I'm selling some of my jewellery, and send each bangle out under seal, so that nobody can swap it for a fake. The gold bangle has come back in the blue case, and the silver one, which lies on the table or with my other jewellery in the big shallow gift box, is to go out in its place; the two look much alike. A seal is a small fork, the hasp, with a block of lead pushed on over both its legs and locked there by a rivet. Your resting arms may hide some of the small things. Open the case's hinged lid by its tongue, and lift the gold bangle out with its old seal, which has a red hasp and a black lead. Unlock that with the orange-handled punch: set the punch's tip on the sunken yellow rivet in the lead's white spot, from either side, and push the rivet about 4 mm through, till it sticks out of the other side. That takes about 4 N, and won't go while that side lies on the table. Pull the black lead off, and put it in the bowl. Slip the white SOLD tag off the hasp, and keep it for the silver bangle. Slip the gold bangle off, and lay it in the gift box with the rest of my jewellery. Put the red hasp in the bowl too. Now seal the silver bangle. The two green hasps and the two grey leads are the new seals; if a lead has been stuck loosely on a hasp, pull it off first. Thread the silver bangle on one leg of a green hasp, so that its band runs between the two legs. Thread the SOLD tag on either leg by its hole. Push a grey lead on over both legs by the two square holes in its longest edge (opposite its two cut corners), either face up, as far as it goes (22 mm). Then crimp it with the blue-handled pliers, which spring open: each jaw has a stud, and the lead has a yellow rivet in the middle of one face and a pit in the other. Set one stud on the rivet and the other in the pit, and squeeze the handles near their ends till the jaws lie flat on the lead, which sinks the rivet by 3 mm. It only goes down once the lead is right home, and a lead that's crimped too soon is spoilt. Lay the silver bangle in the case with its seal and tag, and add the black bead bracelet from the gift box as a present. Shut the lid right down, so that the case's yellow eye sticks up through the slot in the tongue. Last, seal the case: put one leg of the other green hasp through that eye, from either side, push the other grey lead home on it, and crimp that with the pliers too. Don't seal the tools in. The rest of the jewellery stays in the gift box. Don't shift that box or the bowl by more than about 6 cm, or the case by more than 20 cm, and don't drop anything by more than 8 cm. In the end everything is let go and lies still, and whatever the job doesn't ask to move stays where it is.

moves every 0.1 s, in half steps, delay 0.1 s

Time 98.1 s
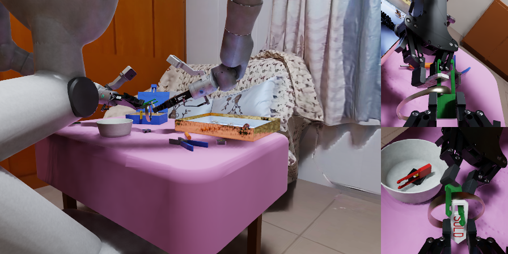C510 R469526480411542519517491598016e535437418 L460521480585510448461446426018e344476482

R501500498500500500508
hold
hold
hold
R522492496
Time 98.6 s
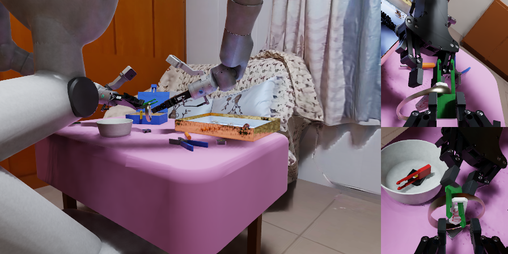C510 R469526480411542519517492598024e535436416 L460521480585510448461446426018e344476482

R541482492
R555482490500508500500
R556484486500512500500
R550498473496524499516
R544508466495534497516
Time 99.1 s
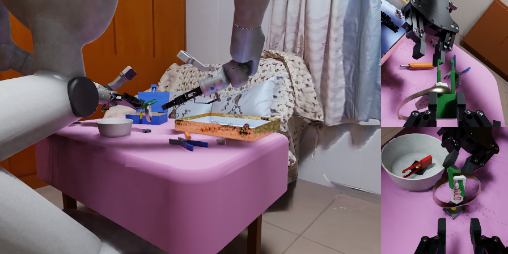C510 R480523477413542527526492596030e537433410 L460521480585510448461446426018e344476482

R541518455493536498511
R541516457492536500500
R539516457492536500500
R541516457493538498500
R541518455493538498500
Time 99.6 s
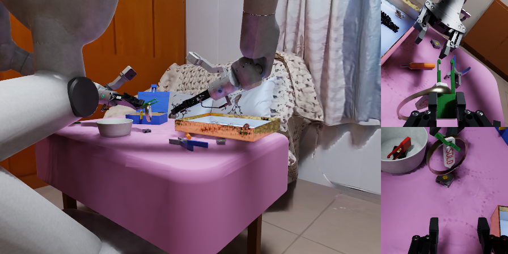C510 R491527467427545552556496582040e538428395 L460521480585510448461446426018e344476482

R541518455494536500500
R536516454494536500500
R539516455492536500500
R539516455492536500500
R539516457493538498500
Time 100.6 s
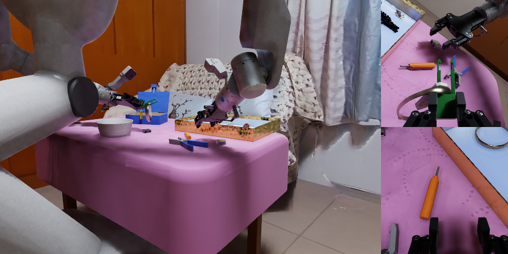C510 R513535446476553581596500529040e536422382 L460521480585510448461446426018e344476482

R516508477496518501500
R526508476496524499500
R521510473496522499500
R512504484498512501500
R509504487498510501500
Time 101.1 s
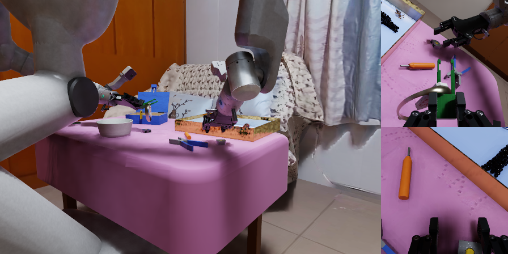C510 R518537441489556582599500514040e536422381 L460521480585510448461446426018e344476482

R511504488498512501500
R509506487498512501500
R507504490500510500500
R507504490500508500500
R510504491498508501500
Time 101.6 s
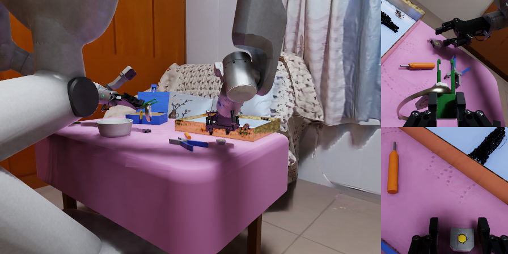C510 R521538438496557582600500505040e536423381 L460521480585510448461446426018e344476482

R512506490498510501500
R507504494498508501500
Re497500490
hold
R500500494
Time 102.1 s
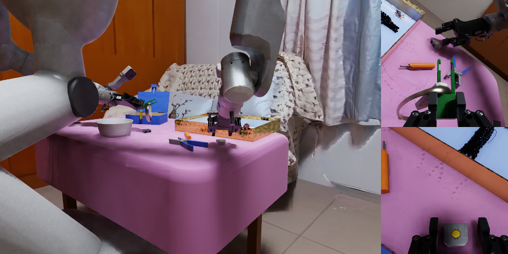C510 R523539437500557582600500500040e536423381 L460521480585510448461446426018e344476482

R499500496
hold
hold
R499508504
R498514509
R499514511
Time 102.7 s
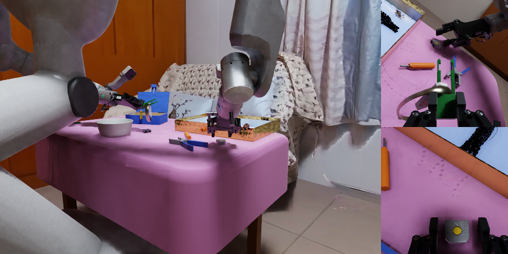C510 R522540437500558582600501500040e536424381 L460521480585510448461446426018e344476482

R500512508
R502514506
R503514503
R502514501
R502510501
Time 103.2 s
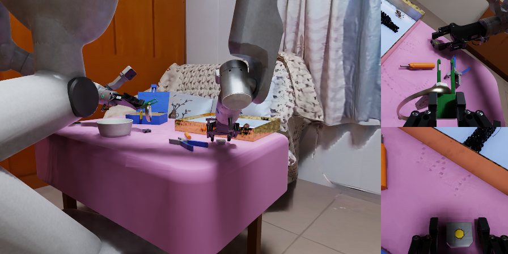C510 R522543438500558582600500500040e536427383 L460521480585510448461446426018e344476482

R500504500502500499460
R502500499502500499460
R502502499500500500472
R500502500500500500474
R500500500500500500474
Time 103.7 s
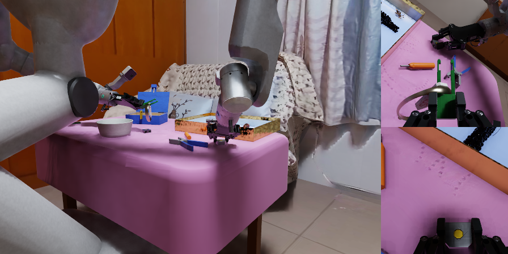C510 R522544438500557582600500500026e535426382 L460521480585510448461446426018e344475482

R500502500500500500474
R502502499
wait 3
R496474501498496501490 L503498495505504503490
R491448505496492501490 L505498490508508506490
R478450519495482504490 L507496488508510506490
R463466532492474509490 L505496488510510505490
R459472537493470510490 L505496488510510505490
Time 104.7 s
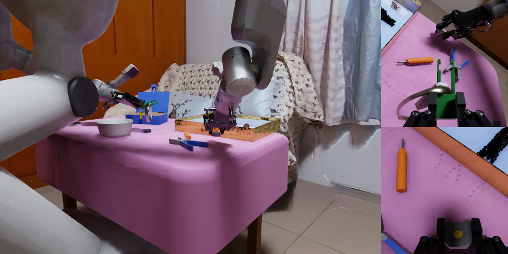C510 R516537440486562577599505514026e535419379 L461521478581517444458449425018e344474484

R463472538492470509490 L505496488510508505490
R463474538492470509490 L505498488510508507490
R459472539492470509490 L502498487509510508490
R459474537492468509490 L503500489508510506490
R459474537492468509490 L505502488510510505490
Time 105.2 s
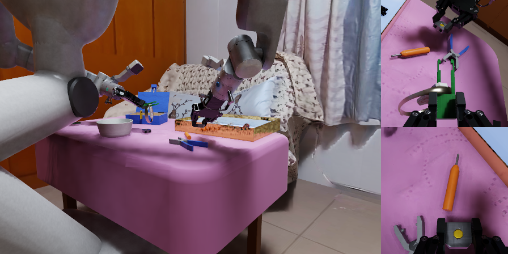C510 R504532447459567562590518541026e535415377 L461521476575527439456452424018e345473487

R459474537492468509490 L506502486510510507490
R453474539493468510490 L508500485510510505490
R455474538493468510490 L506502486510510505490
R455476538493468510490 L506506484509508508490
R457478540494468508490 L508508483508508506490
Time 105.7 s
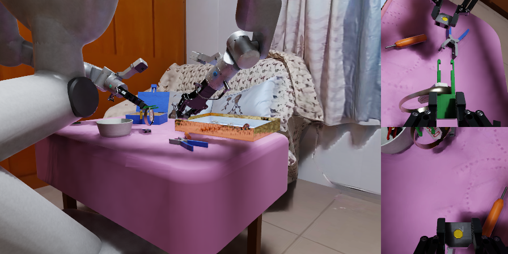C510 R492527454437566540572531562026e536418381 L462523473568538437453456424018e347471490

R459478537494470508490 L508508483508510506490
R476484526497482505490 L505504490506506505490
R481488522497484505490 L503498497
R478490517495482506490 L501498498
R476488524497484503490
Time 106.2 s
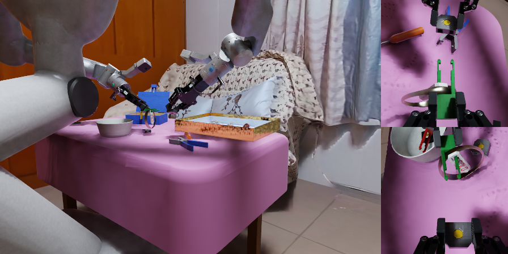C510 R483523459426564522556539573026e538423388 L463525471564542436451457424018e349471491

R482490518497488503490
R489492514501492502490
R493498510
R490500509
R488498510500498500490
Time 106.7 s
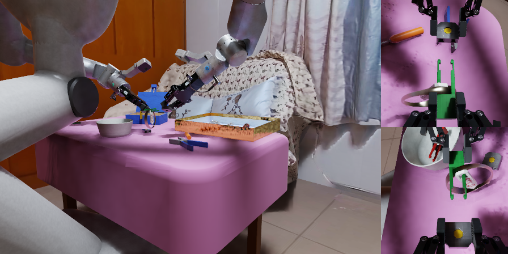C510 R480523461424563517551541575026e538426392 L463524471564542436451457424018e349471491

R486498510e497514503
R487498512e497516503
R487500504
R492500500
hold
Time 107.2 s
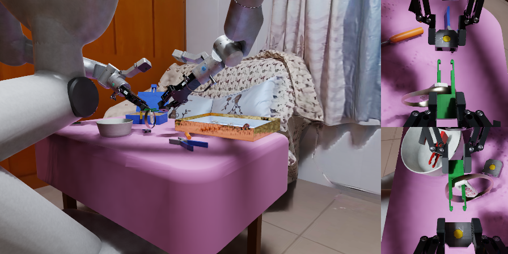C510 R478522463424563516550542576026e538429393 L463524471564542436451457424018e349471491

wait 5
R495500504498498501490
R492502507
R493502510499500502490
R500502506
hold
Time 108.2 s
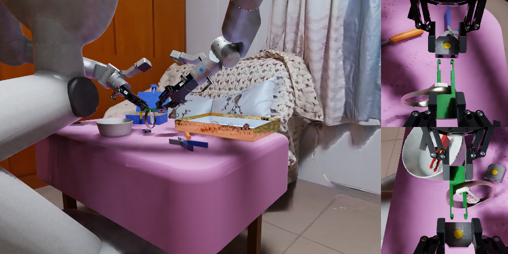C510 R476523464423562515549543576026e538430395 L463524471564542436451457424018e349471491

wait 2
R497500503
R492500507
R492500507
R490500507
R488500508
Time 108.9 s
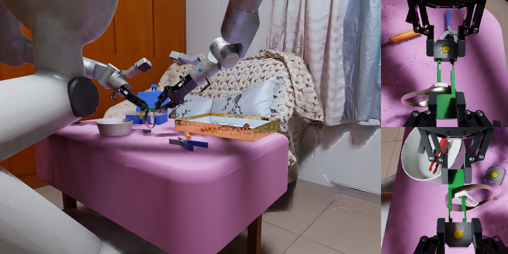C510 R475523465423562515549543575026e538430396 L463524471564542436451457424018e349471491

R489500505
R495500504
hold
hold
hold
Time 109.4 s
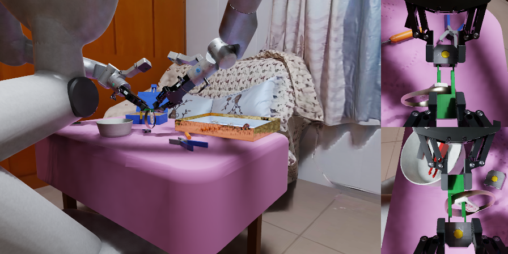C510 R473523466423562515549543576026e538431397 L463525471564542436451457424018e349471491

hold
R489500505
R480502510
R484500509
R488500508
R486500508
R484502509
